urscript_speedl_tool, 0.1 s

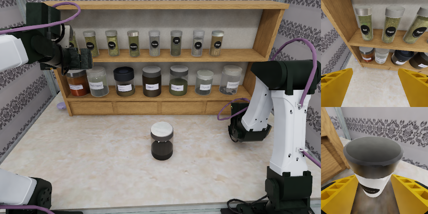R 417 507 617, 76 30 58, 61 -3 -79, 66. L -296 223 590, -12 48 87, 99 1 14, 92. Camera 530, 0 57 82, 100 0 0

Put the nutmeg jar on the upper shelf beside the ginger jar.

speedl(in_tool([0.002, -0.003, 0.004, 0.00, 0.00, 0.00]), a=5) # right
rq_move(191) # right
speedl(in_tool([0.000, 0.000, 0.000, 0.00, 0.00, 0.00]), a=5) # left
rq_move(0) # left
